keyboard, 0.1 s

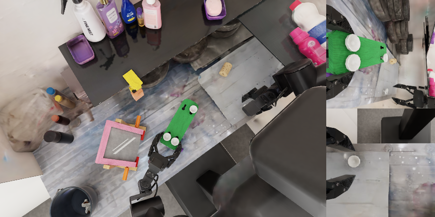R 414 880 212, -1 100 -1, -58 0 81, 57. L 42 893 62, 47 36 80, 86 0 -51, 84. Camera 950, 0 98 22, 100 0 0

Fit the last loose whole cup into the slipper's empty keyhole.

L> x41
